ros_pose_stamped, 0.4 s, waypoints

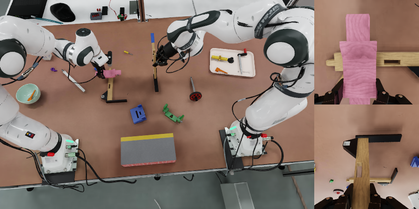R 411 -48 183, -1 66 -75, -100 -2 0, 31. L 442 288 66, 0 0 -100, -100 2 0, 55. Camera -264 -18 1050, 42 -2 -91, -8 -100 -1
right_pose: {position: {x: 0.4112, y: -0.0483, z: 0.1834}, orientation: {x: -0.667, y: 0.656, z: 0.252, w: 0.247}}
right_gripper: {position: 0.0314}
left_pose: {position: {x: 0.4422, y: 0.2879, z: 0.0660}, orientation: {x: -0.699, y: 0.715, z: 0.001, w: 0.000}}
left_gripper: {position: 0.0549}

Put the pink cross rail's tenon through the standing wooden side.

right_pose: {position: {x: 0.4112, y: -0.0484, z: 0.1837}, orientation: {x: -0.667, y: 0.656, z: 0.252, w: 0.247}}
right_gripper: {position: 0.0000}
left_pose: {position: {x: 0.4320, y: 0.2372, z: 0.0936}, orientation: {x: -0.686, y: 0.694, z: -0.153, w: 0.155}}
left_gripper: {position: 0.0145}
